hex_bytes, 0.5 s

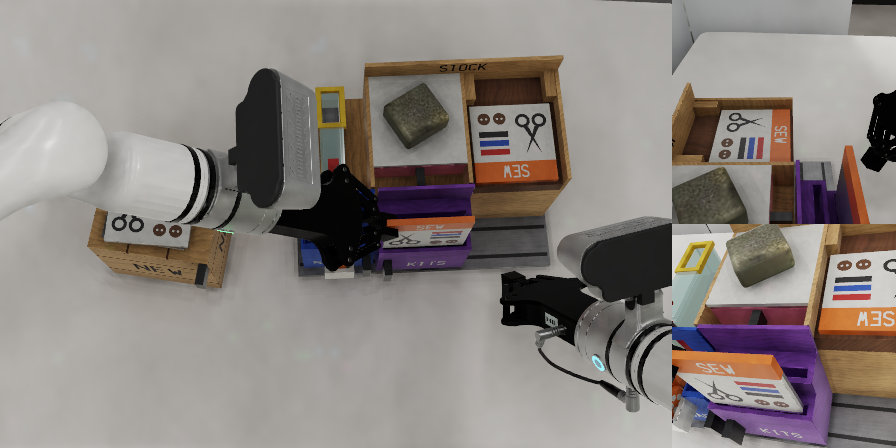R 169 824 181, -35 81 47, 93 24 28, 0. L 43 760 219, 74 67 4, 5 1 -100, 6. Camera 905, 0 96 28, 100 0 0

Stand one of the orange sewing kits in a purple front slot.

800800800800800800FFF8467F57FE806826807FFF
